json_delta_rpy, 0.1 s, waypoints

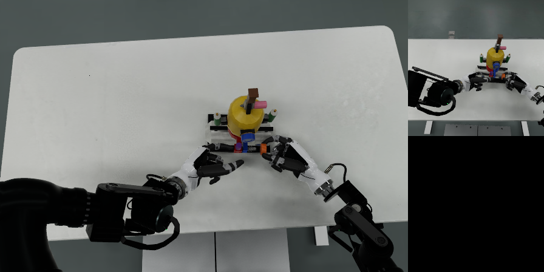R 394 -119 101, 24 86 45, 91 -4 -41, 27, tips -42 126 188, -45 173 205, -49 122 152, -69 128 142, -89 134 133. L 373 -46 130, 37 -93 4, 71 25 -66, 57, tips 37 85 198, 40 173 210, 44 111 155, 66 115 148, 87 119 142. Camera 158 27 959, 30 0 -95, 0 -100 0

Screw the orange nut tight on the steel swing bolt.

{"right": {"position": {"x": -0.2, "y": 4.7, "z": -0.1}, "grip": 0.00, "thumb": {"thumb_x": -0.1, "thumb_y": -0.8, "thumb_z": 0.3}, "index": {"index_x": 0.1, "index_y": 0.4, "index_z": 0.0}, "middle": {"middle_x": 0.1, "middle_y": 0.0, "middle_z": -0.1}, "ring": {"ring_x": 0.0, "ring_y": 0.0, "ring_z": -0.1}, "little": {"little_x": 0.0, "little_y": 0.0, "little_z": -0.1}}, "left": {"position": {"x": -0.1, "y": -0.2, "z": 0.2}, "rotation": {"roll": 0.5, "pitch": 0.1, "yaw": -0.5}, "grip": 0.61, "thumb": {"thumb_x": 0.1, "thumb_y": 1.1, "thumb_z": 0.1}, "index": {"index_x": 0.1, "index_y": -1.1, "index_z": 0.1}}}
